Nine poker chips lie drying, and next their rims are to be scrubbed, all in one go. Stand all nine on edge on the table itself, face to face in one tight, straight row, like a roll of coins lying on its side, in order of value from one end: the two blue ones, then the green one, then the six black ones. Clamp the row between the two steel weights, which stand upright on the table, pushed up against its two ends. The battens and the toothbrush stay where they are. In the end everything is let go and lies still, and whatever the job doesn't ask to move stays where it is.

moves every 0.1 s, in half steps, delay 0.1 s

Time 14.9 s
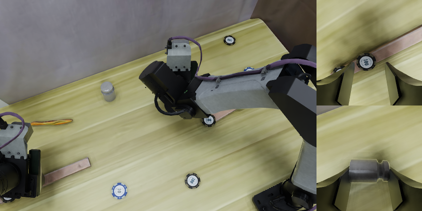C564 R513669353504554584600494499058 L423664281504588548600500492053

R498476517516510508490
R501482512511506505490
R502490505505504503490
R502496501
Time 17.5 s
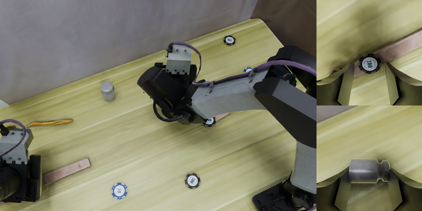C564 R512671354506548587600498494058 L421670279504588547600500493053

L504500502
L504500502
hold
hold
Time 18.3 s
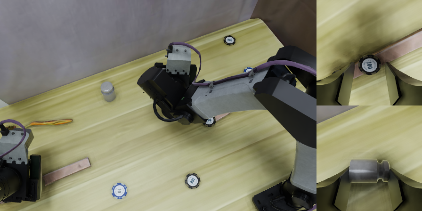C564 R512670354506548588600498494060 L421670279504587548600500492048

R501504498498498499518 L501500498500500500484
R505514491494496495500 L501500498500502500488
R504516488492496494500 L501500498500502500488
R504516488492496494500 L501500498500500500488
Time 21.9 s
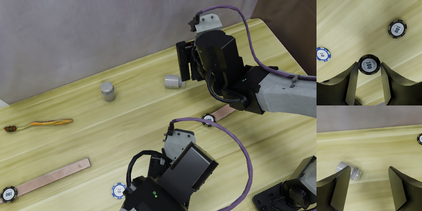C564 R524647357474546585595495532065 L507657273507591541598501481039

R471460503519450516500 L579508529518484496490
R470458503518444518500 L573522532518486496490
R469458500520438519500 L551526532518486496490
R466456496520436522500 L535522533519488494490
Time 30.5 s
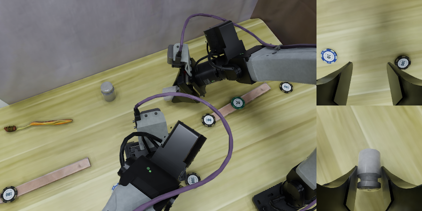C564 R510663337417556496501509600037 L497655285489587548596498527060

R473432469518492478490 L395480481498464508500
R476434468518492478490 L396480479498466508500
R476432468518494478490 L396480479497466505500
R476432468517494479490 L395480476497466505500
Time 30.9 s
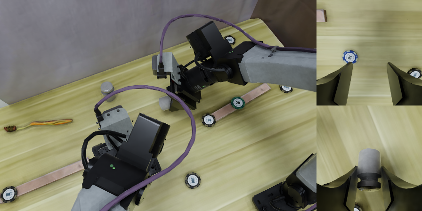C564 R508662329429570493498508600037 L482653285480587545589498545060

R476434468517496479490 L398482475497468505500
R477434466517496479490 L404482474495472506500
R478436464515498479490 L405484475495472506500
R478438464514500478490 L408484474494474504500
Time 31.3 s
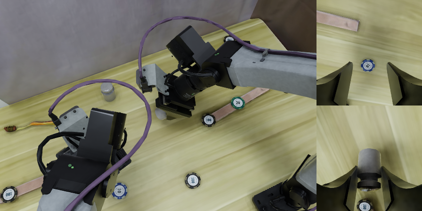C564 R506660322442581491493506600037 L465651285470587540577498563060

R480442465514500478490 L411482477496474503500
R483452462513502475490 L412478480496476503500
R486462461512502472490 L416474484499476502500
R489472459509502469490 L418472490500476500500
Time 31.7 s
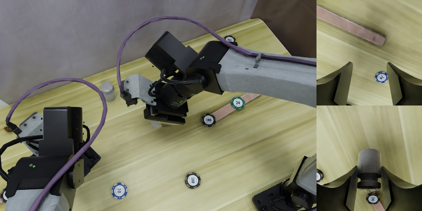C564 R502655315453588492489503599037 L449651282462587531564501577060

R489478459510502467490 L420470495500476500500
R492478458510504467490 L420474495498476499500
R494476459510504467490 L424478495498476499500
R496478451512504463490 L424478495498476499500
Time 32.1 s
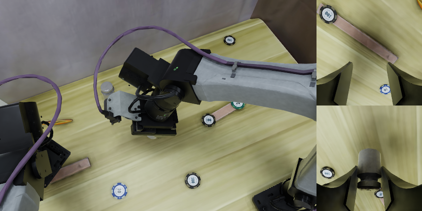C564 R499655307468594492487503599037 L434649281457587523548501587060

R497480445513502457490 L426478496498476499500
R498486436514500451490 L438478498500482500500
R505488433515500447490 L452478498500488500500
R515494436517502444490 L475480501
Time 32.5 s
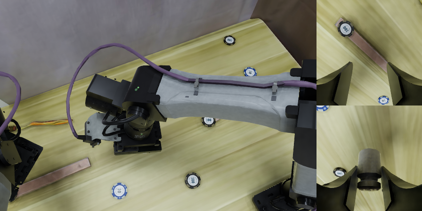C564 R493656298485599494484504599037 L422649280454587516534501594060

R524494443517502444490 L489482504
R535488462516504454490 L498484504
R541490476514504462490 L501484503
R546488485514504467490 L501484503
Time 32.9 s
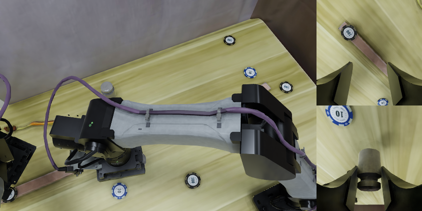C564 R489661288504600496482504598037 L420648280454587515532501595060

R539490489514502471490 L501484503
R533492488514500476490 L500486500
R534484490513498479490 L502492496
R533480497512500481490 L502496496
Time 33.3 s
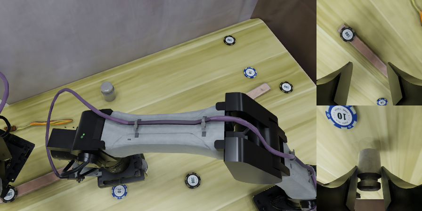C564 R490665285511599498484504599037 L420647281453587516534500594060

R530480502513500484490 L502498496
R532484503513500484490
R532488503512498486490
R530492502512498486490
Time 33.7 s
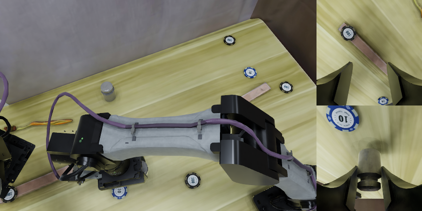C564 R491666285512599498484504599037 L420647281454587516534501594060

R530492502512498486490
R532492503510498485490
R532490503510498485490
R533490501510498485490
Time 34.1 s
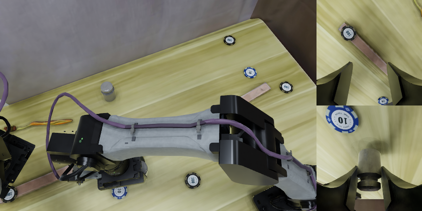C564 R490666285512599498484504599037 L420647281454587516534501594060

R533488501510498485490
R532488503510498485490
R533488501509498487490
R531488500507500486490
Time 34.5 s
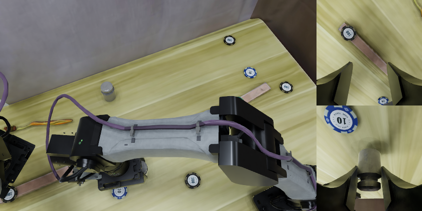C564 R491666285513599500484502599037 L420647281454587516534501594060

R529488501505500487490
R520486501502500492490
R511488501
R504492502
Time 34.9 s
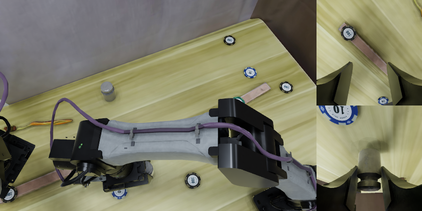C564 R494666285518598503483500599037 L420647281454587516534501594060

R500492500
R497494501
R497494501
R497494501
R497494501
R497494501
R497494501
R497494501
R497494501
R497494501
R496504498
R496510496
R496514494
R495518493
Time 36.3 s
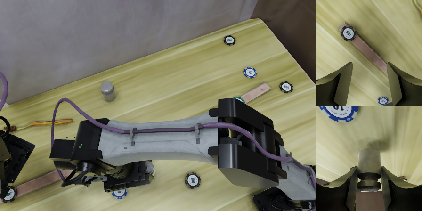C564 R495666285520598503483501599037 L420646281454587516534501594060

R493524492
R488526492
R488528492
R488528492
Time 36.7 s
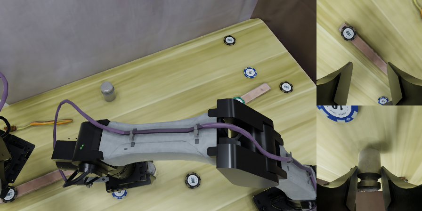C564 R496667285520598503483501599037 L420646281454587516534501594060

R488526492
R488522492
R488520492
R491520491
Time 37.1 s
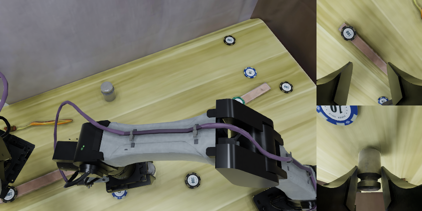C564 R496668285520598503483501599037 L420646281454587516534501594060

R491518491
R491518491
R490514493
R493512496
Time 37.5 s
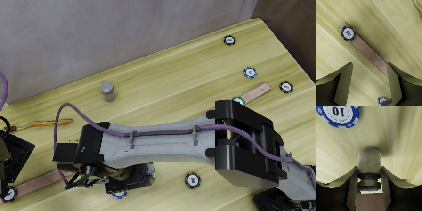C564 R495668284519598503483500599037 L420646281454587516534501594060

R496510498
R501510498
R501508498
R501508498
R501508498
R501508498
R503508499
R502508501
R502508501
R502508501
R502508501
R502508501
R502508501501500498525
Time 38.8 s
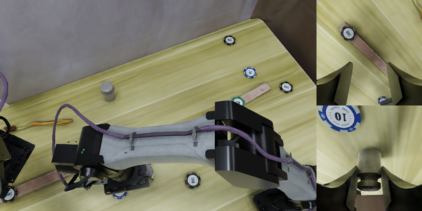C564 R494669284517598503483500599037 L420646281454587516534501594060

R502508501501500498525
R502498501501500498521
R498484499
R497458501
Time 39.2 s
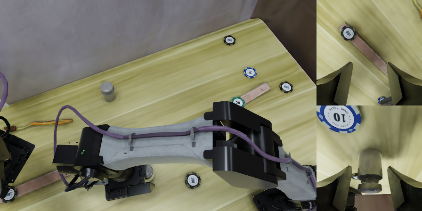C564 R495670284519598503484500599061 L420646281454587516534501594060

R497434501
R496408498498500504500 L504496502500502500500
R502390496499500506500 L505490503
R509392496 L507488504500504500500
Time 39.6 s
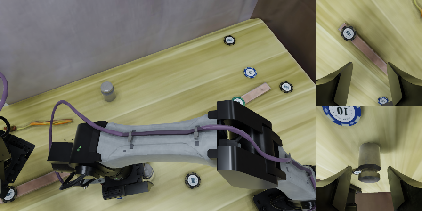C564 R494665284518598503484500599062 L420646281454587516534501594060

R530394511498508513500 L516486508500512500500
R546394528499518524500 L526488511500518500500
R548404529498518526500 L527490509498518499500
R541418548496524534500 L538490517498524499500
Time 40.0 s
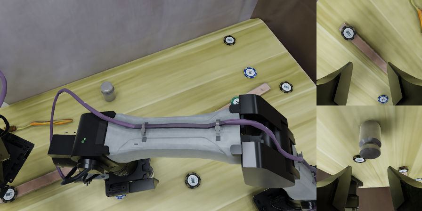C564 R499655285517598503487500599062 L421644281454587517536501593060

R529440557496524538500 L548490520498530499500
R530454556497522537500 L554490523498532499500
R525452562499522542500 L559490525498534499500
R519450565502518546500 L563492525498536499500
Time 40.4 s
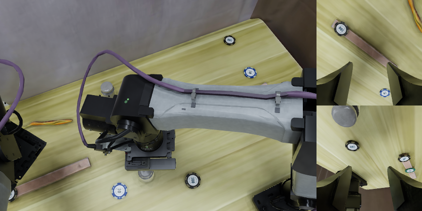C564 R509648294508600500501499600062 L427642284456587523547501588060

R519450570503518547500 L567492527498538499500
R518450576506516546500 L571492529499538497500
R519454577506514546500 L571492529499538497500
R521456578507512544500 L572494530499536497500
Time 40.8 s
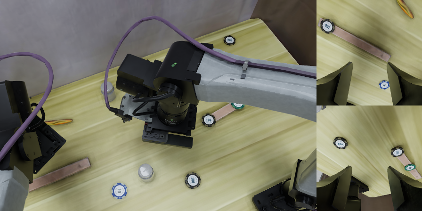C564 R516645304495600501516500599062 L437641288460587530561501579060

R507460557508506538500 L553498520498528499500
R504460558511504537500 L553498520498528499500
R508462564511506539500 L556498522498530499500
R519460577512510542500 L571498529498534499500
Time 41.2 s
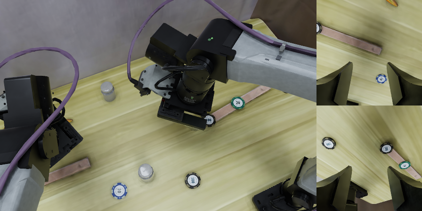C564 R522643313485599503525501597062 L445640291465587535572501570060

R511458566515508537500 L556500522498528499500
R505456565517504538500 L556506522496528498500
R505460570519504539500 L560510523494528499500
R518460583520508541500 L574510531494534499500
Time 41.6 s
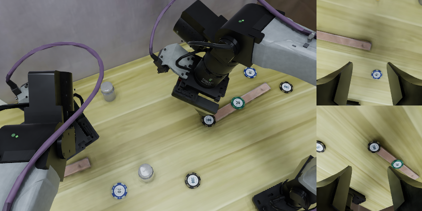C564 R528642322476597506534502594062 L453638294470586540580500560060

R510458572520506535500 L560512523494528499500
R506456572522504536500 L556516522494528499500
R506458577525504535500 L562514524496530500500
R516458589526508538500 L576514532496536500500
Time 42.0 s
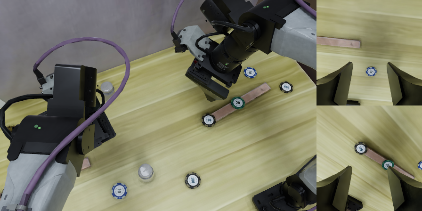C564 R534642332468594511542504591062 L462637297475586544587501549060

R511456575526506533500 L563514527496528498500
R506456577528504532500 L560514528496528498500
R508458582530504533500 L564514532498530499500
R517458596533508537500 L579514538498536499500
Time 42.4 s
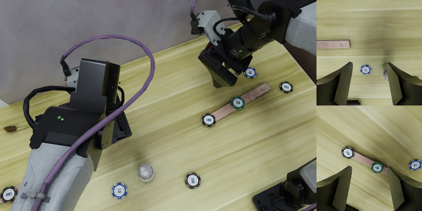C564 R539642341461590518550505587062 L470638300481587545593501537060

R512460582529506531500 L564516532498530499500
R508464582532504530500 L563516534501528498500
R507468589533504528500 L568514539501530498500
R516476602532508530500 L583514544503536499500
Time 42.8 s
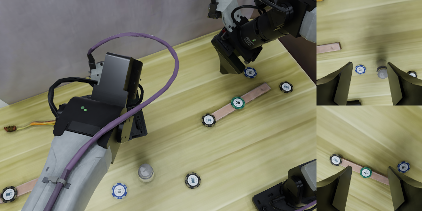C564 R545641351454585527557505582062 L478638302486588546597502525060

R513474589530506524500 L570514540504530497500
R510480590530506524500 L569516537504530497500
R509482594533506523500 L572516539504532497500
R519484608534510526500 L587518546504536497500
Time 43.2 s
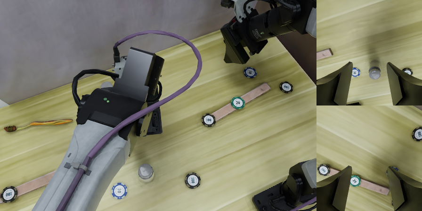C564 R549643361450579536563505578062 L487639306492588547599502512060

R515480590531508522500 L572518539504530497500
R509482592534508522500 L573520537502530496500
R508484596536508522500 L575520538502532496500
R513494607536512522500 L588522542504536497500
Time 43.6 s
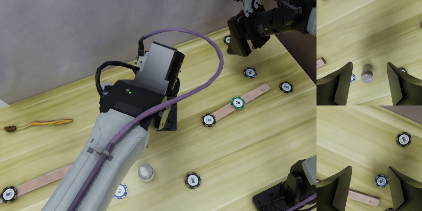C564 R553647371448573544568504573062 L496640310499588547600502499060

R512486591532510521500 L575524533503532499500
R507488589533508519500 L573526532501532498500
R502492593536506518500 L577526534502534496500
R505506601536508518500 L589528541502536496500
